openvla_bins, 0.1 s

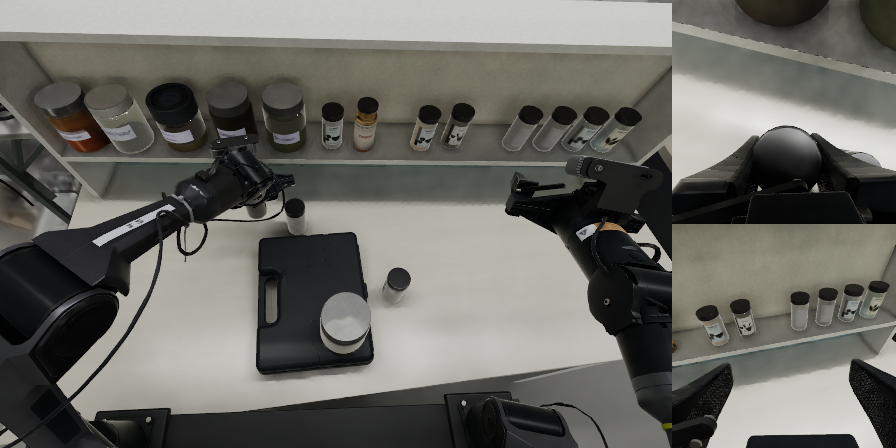R 323 -54 498, 15 -56 81, 98 18 -6, 99. L -171 -63 687, -20 3 98, 95 -24 20, 42. Camera 694, 3 -51 -86

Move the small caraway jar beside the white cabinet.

128 128 128 128 128 128 255 137 123 122 127 132 137 0
